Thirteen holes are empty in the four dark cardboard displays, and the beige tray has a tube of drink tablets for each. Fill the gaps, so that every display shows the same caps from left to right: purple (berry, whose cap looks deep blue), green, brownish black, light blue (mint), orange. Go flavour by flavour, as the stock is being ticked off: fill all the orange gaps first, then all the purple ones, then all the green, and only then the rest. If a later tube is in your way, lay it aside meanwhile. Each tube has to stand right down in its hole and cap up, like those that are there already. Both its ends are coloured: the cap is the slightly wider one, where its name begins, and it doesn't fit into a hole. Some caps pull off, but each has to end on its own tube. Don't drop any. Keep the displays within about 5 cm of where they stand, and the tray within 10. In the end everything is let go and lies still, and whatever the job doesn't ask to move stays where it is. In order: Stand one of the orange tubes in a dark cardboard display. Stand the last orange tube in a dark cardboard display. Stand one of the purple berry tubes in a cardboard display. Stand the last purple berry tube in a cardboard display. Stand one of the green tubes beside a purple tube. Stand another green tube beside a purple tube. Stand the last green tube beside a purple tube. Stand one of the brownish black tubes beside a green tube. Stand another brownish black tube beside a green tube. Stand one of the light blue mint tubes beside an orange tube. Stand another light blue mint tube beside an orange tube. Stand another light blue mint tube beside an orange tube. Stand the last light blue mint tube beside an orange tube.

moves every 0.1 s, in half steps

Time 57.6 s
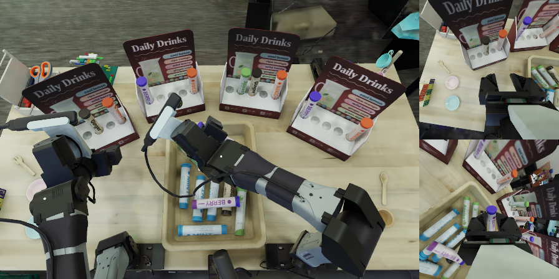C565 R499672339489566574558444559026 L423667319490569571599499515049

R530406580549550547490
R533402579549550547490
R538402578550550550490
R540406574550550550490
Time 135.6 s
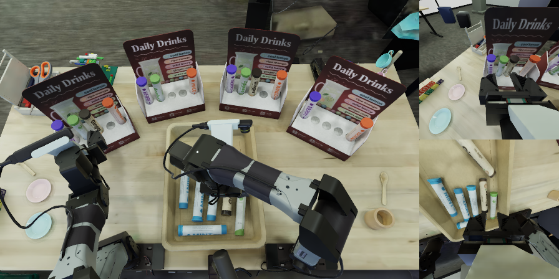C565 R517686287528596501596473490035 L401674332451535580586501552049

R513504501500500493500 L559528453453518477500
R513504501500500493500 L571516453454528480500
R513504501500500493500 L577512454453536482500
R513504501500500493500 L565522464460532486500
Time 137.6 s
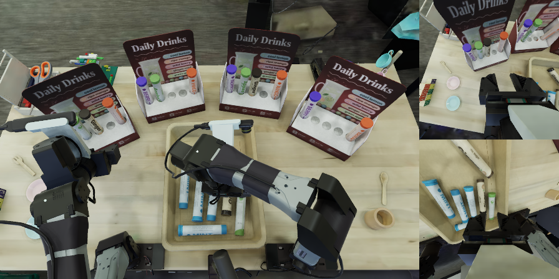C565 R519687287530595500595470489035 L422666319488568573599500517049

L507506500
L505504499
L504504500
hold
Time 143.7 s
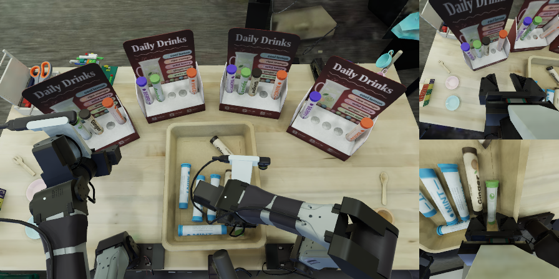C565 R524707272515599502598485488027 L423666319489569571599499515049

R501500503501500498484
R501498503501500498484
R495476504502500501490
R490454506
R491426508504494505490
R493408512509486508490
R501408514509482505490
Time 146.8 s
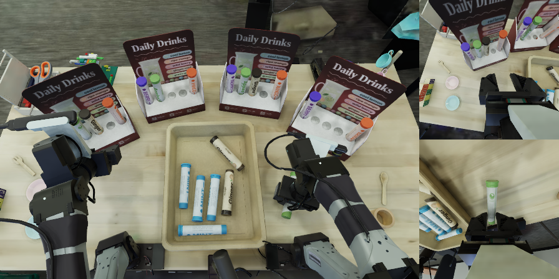C565 R560702283501600498594498465027 L423666319489569571599499515049

R494524518507498504490
R495522516504498505490
R496522514
R495516513
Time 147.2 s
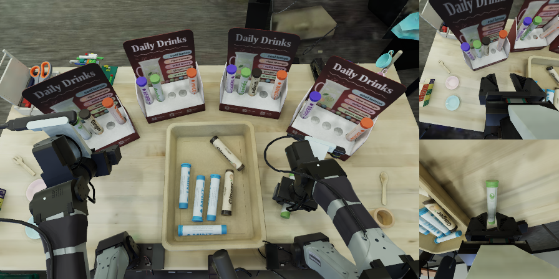C565 R560705284501600499594499465027 L423666319489569571599499515049

R496518511
R494518510
R495518509
R495512509
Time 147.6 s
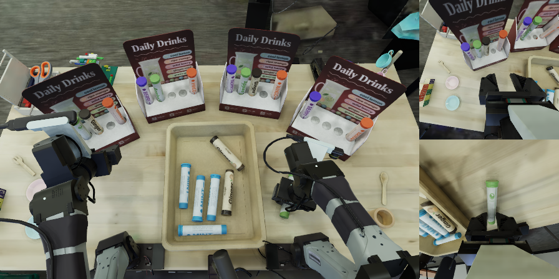C565 R560707284501600499594499465027 L423666319489569571599499515049

R495506509
R496504507
R496504507
R496504507
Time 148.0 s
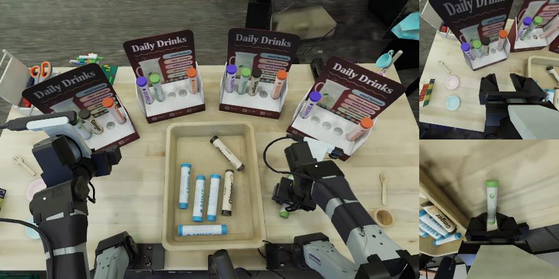C565 R560707284501600500594499465027 L423666319489569571599499515049

R495504504
R496502502
hold
hold
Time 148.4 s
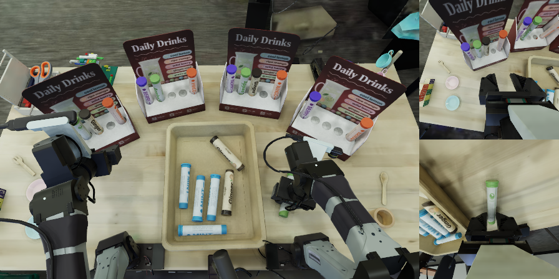C565 R559708285499600500594500466027 L423666319489569571599499515049

hold
hold
R501500498500500500518
R501500498500500500518
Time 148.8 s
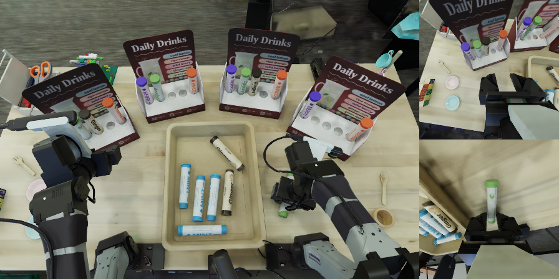C565 R559708285499600500594501466036 L423666319489569571599499515049

R501500498500500500514
hold
hold
hold
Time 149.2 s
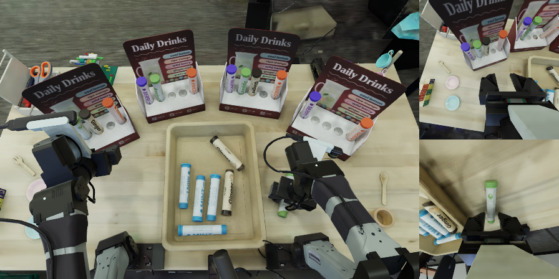C565 R559708285499600500594501466043 L423666319489569571599499515049

R499476506504500500500
R497450512509500501500
R497418512506500501500
R496392514502500504500
R504390516488500505500
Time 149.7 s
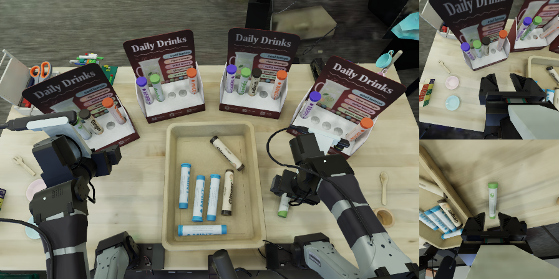C565 R559696289498600505594504466043 L423666319489569571599499515049

R514398512472500505500
R520416514462498506500
R520426514459496506500
R515454506465494508500
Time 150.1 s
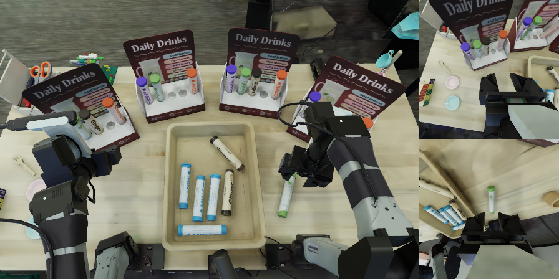C565 R563683297496600492593501463043 L423666319489569571599499515049

R510476499473494507500
R504502489478494506500
R501512491486496504500
R498514499492496502500
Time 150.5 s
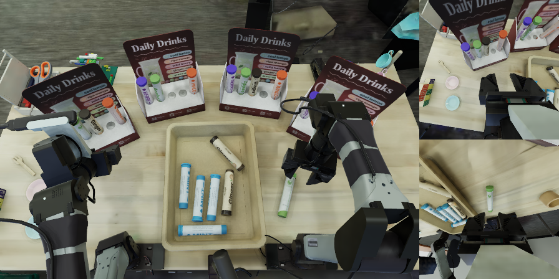C565 R564683297494598484594500465043 L423666319489569571599499515049

R497514501495498501500
R498518503495498501500
R499522502
R499522502
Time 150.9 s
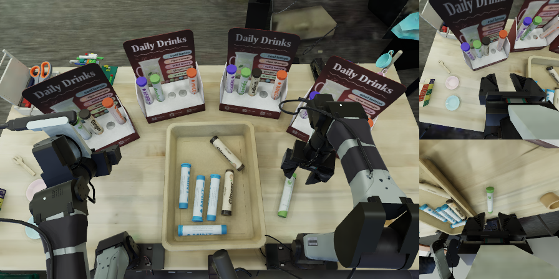C565 R564685298494598483594500466043 L423666319489569571599499515049

R499522502
R498516503
R497510501
R498506499
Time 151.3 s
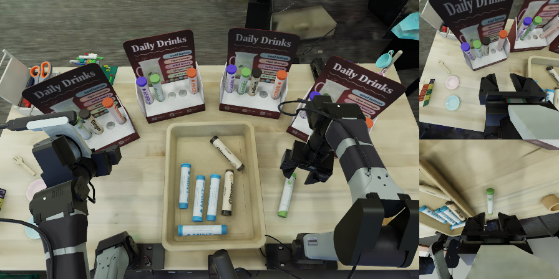C565 R564687299494598483594500466043 L423666319489569571599499515049

R498504496
R498504496
R498504496
R498502496
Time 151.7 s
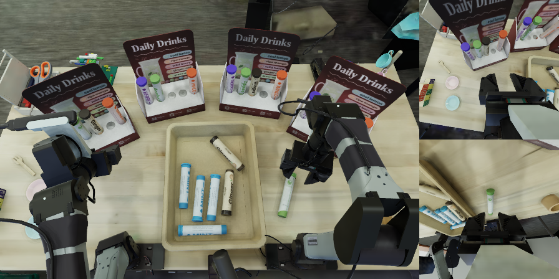C565 R564687299494598482594500466043 L423666319489569571599499515049

R498502496
R498500496
R499498497
hold
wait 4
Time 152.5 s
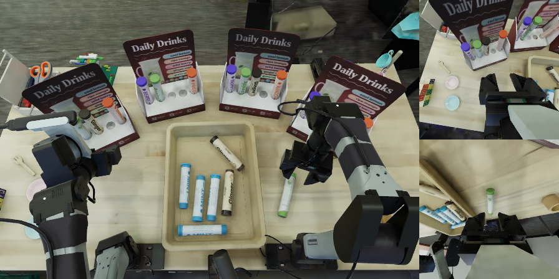C565 R564687298493598481594500466043 L423666319489569571599499515049

hold
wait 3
R500512504
R499524509
R499552513
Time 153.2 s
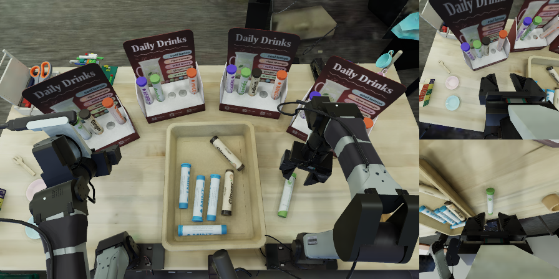C565 R564689298493598480594499466043 L423666319489569571599499515049

R498570515
R500566516
R500558521507500500500
R499550525511500502500
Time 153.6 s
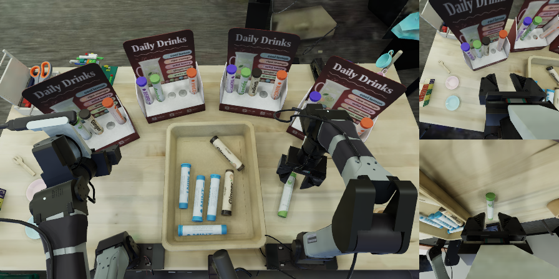C565 R564698298493597478594499466043 L423666319489569571599499515049

R498546520509500501500
R498540515506500501500
R499534513506500501500
R499528513507500500500
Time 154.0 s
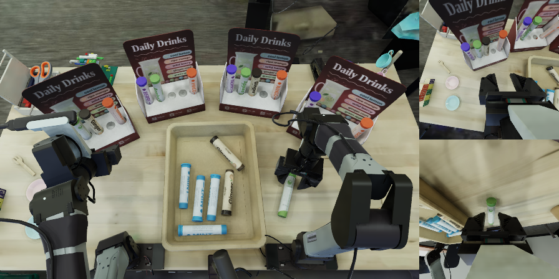C565 R564703299493598479594499466043 L423666319489569571599499515049

R499528509
R499526509
R499526506
R499526506
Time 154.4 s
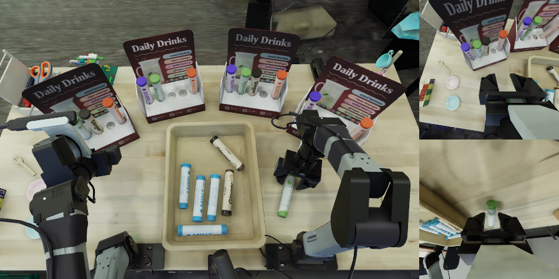C565 R564706299493598480594500466043 L423666319489569571599499515049

R500520504
R501514505
R501510505
R500508504
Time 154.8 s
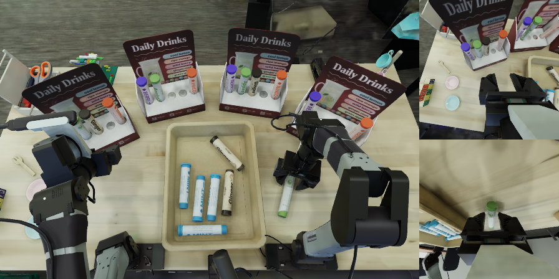C565 R564707300493598481594500466043 L423666319489569571599499515049

R501508503
R501508503
R501506503
R499504502
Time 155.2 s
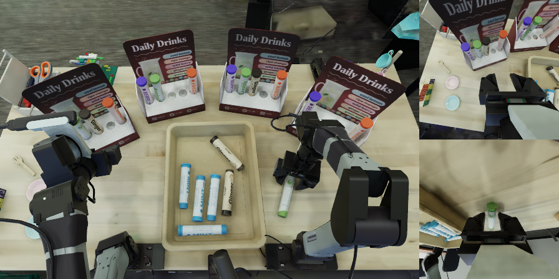C565 R564708300493598481594500466043 L423666319489569571599499515049

hold
hold
hold
hold
